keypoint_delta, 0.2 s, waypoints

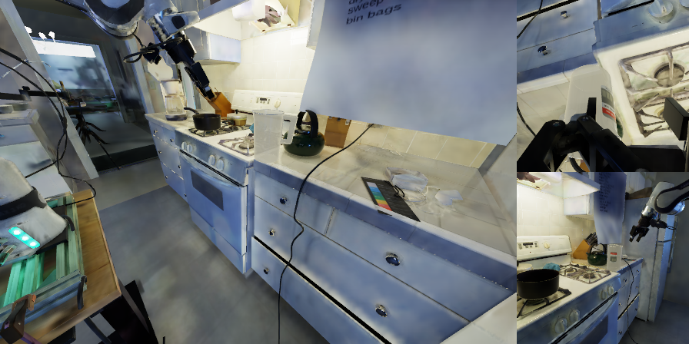R -173 45 630, 40 89 24, -49 -2 87, 67. Camera 310, 1 48 88, 100 -2 0

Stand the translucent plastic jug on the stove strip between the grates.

R542503500516491498512495506
